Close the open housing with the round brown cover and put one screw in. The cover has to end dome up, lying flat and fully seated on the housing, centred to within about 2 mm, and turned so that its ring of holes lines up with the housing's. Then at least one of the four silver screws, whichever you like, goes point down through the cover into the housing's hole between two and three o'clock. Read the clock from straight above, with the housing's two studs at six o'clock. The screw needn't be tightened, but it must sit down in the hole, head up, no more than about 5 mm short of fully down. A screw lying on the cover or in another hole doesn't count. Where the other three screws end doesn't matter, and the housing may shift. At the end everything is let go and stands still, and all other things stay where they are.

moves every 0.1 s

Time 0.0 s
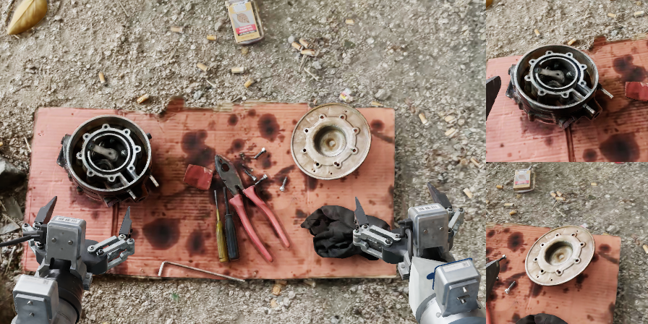C575 R550739304484556581598498520102e583667159 L448745300510558581599502486102e427668153

R501502501500500502460 L511503502499505507460
R501504503500501504460 L522507503499510513460
R504508505499501507460 L538510507499518520460
R505510507498501509460e511505510 L546514508497523526460e470521531
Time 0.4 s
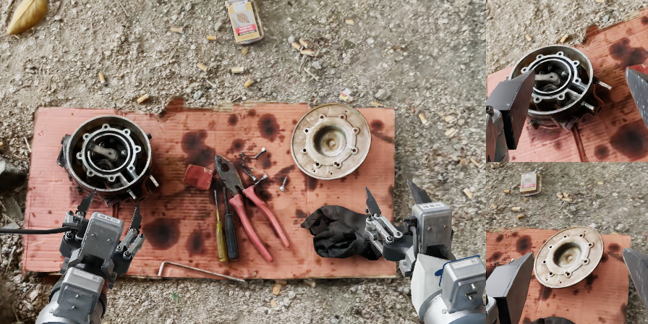C575 R550741305480555581598507519055e583668160 L457749301510562578591526468055e422672159

R508513509498502511470e512507512 L550514509498524527460e471525539
R507514510498502513482 L549513509499525527472
R508517509497502514495 L547516507498526527487
R508517510497501514500 L544516508498527526500
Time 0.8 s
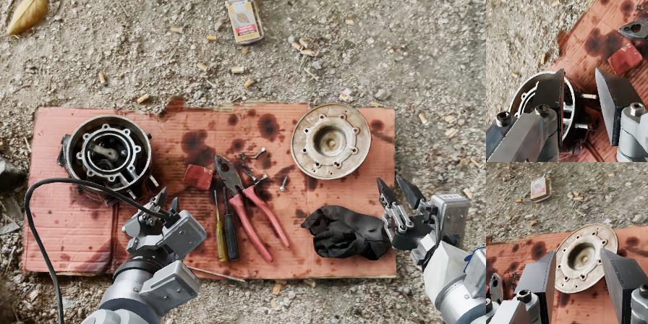C575 R551747309470553580594528517031e585672165 L475755303511568573556556439022e413683177

R508517510497501514500 L541516508498527525500e506525536
R508517509496502515500 L538516508498528526500e519524527
R507517508495502515500 L537518506498527525500
R507517508495501514500 L534517508499528524500
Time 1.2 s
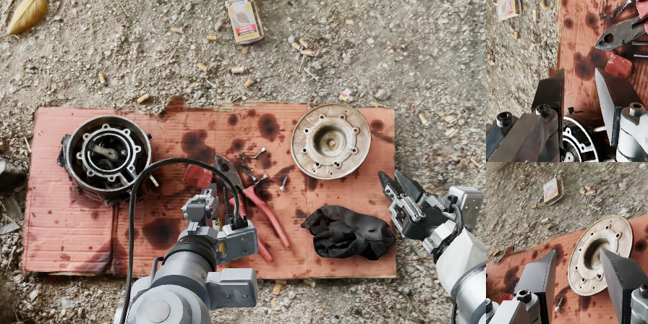C575 R553752312460548578586550513031e586677171 L489762306512574567504567426021e415692193

R506517508494501514500 L530517508499529524500
R506517508494501514500 L529516508499530524500e509513538
R505516508494501514500 L526517507500530524500e516512527
R505517507493501514500 L525519504499529522500
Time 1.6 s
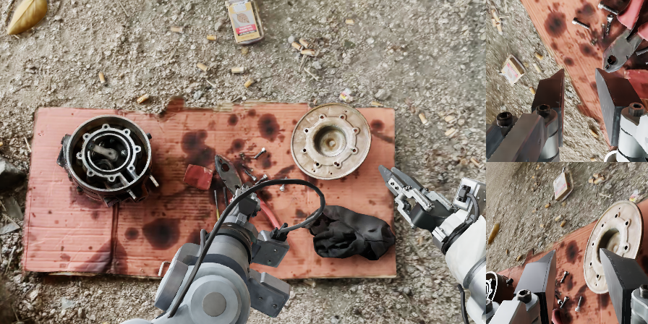C575 R553758315450544574572569507031e588682178 L500768308513578561450558436021e416696211

R504516507493501514500 L521519506499530522500
R504516507493500514500 L520517508500531522500
R503516506493500514500e513507524 L517518507500532521500
R501516505492500513500e515505524 L515518506500532520500
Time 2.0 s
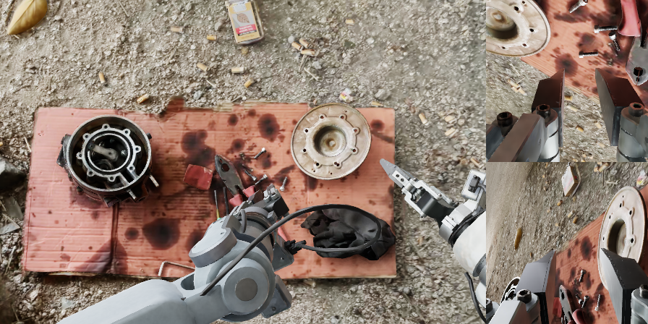C575 R554763318441539571556583500031e590686187 L508775310515583554412536468021e417697229

R498517502491499512500 L512518507501532520500
R498514503492499512500 L511518507501532520500
R500513503494500510500 L508520507500532519500
R500514503495500508500e516500522 L507520507500532517500
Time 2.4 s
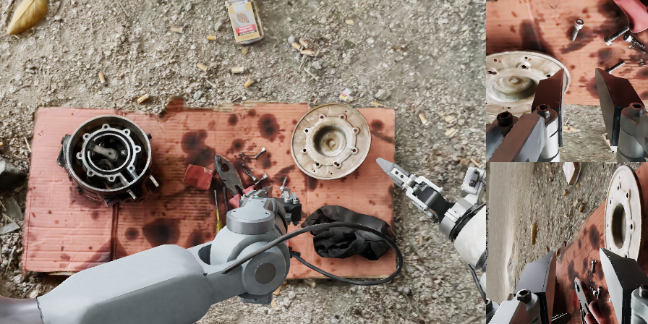C575 R553768319435535567541591492031e593688195 L513783312516587547402510514021e419695244

R499512502496499505500e519496519 L503517507501525513500
R499511500497498502500 L501515505501518510500
R498505500 L501509501500509505500
R500502499 L500503501
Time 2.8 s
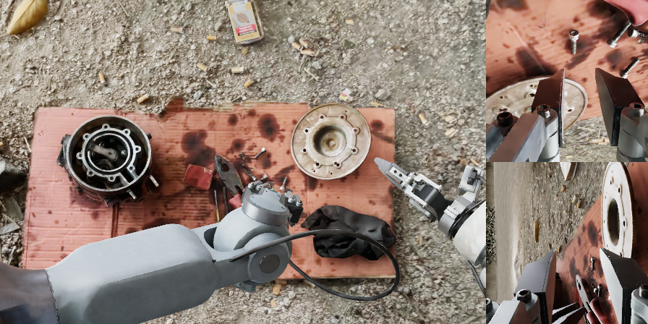C575 R552771320433534565537592490031e596688200 L514787314516588545406499535021e420692252

hold
hold
R499510500 L502504501501501500500
R498520501 L503507503
R495532502 L503513504502501499500
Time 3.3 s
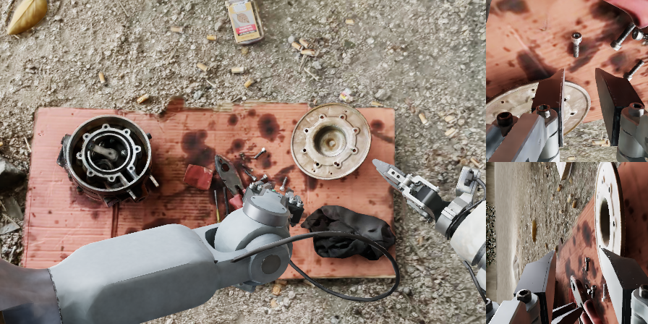C575 R552776320432534565537592491031e595690203 L515789315517587546407499536021e421692252

R494539503e493510528 L503517506503501499500
R491532506e494509527 L500521504
R489524509 L501520503501501500500
R486513511 L500515501
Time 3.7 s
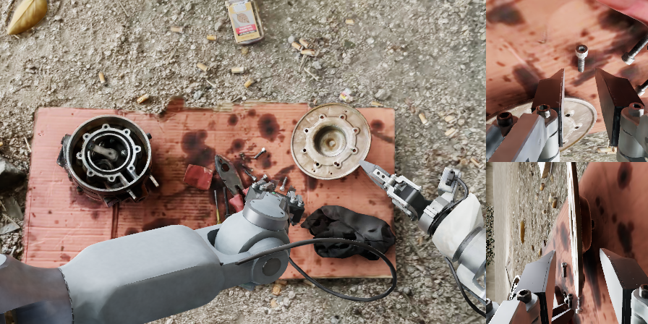C575 R548787323432534565537592490031e592693213 L516796317518586548407499537021e424693253

R487509511 L499511500
R493505506 L501505500
R497502502
hold
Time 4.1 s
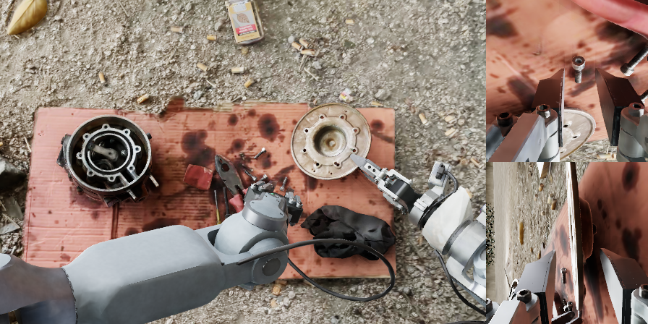C575 R546788326432534565537592490031e590695215 L516798317518586548407499537021e424693253

hold
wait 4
R500500500500500499469 L500502498500500500494
R500500500500500499469 L499504496500500500494
R500499501500500500480 L499505496500500500494
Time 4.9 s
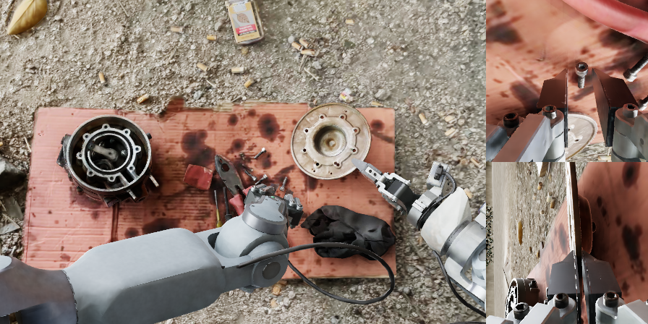C575 R545788326432535565538592490005e590695215 L516799316518586548407499537016e425694252

L499505498
R502501501 L499503500500500500485
R502501501 L499502500500500500487
R502501500 L498501500500500501494
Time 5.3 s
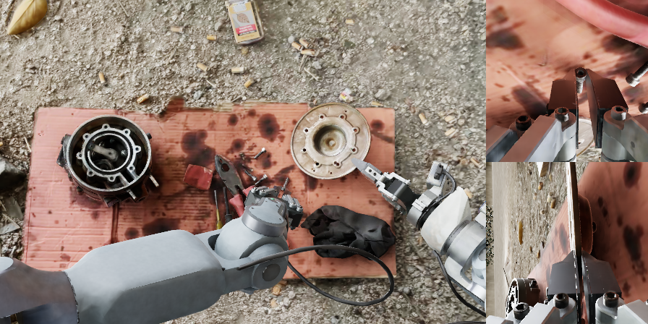C575 R545788326432535565537592490005e590695215 L516800316519586548407499538008e425694252

R502501500 L498501499500500501494
R502501501 L498501499500500500494
R502501501 L498501500
R502501500 L498501500
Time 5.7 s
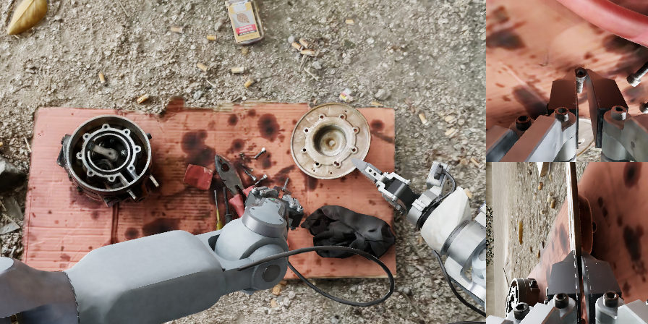C575 R545788326432535565537592490004e591694215 L516800316519585548407499538008e424694251

R502501500 L498501500
R502501501 L498501500
R502501500 L498501500
R502501500 L498501500
R502501501 L498501500
R502501500 L498501500
R502501500 L498501500
R502501501 L498501500
R502501500 L498501500
R502501500 L498501500
R502501501 L498501500
R501492500 L493492495500496498494
R500482500 L489484489501493496494
R495469500508495494497 L490478488503484487494
R491458503516491488497 L495475490504476479494
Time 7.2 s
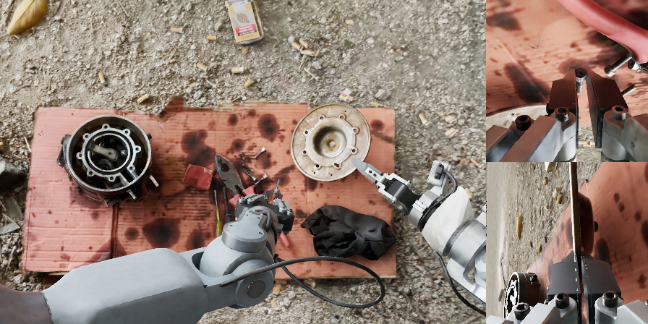C575 R544782325432536564545589496004e593692210 L512793313521581554403511521008e418694244

R485459505521488485497 L492476489503473476494
R481465502522486483497 L493476491502473475494
R478471500523485483497 L492475492500474474494
R478474501523485483497 L491475493499475473494
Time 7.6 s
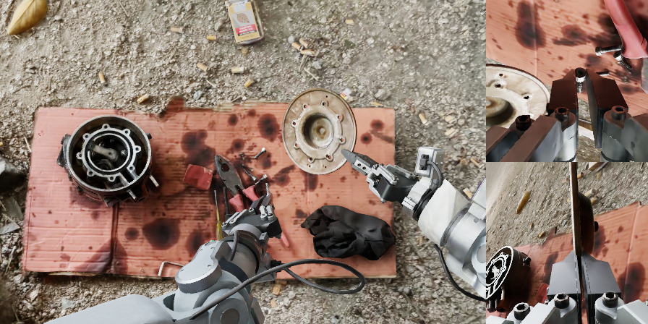C575 R537770325430536561564570532004e600688207 L509784310527572564413546485008e411694228

R476478501523485483497 L488474495498475473494
R475479501523485484497 L486474495496476473494
R473481501524486484497 L485474497494477473494
R473484502524486484497 L483474498493476473494e498493452
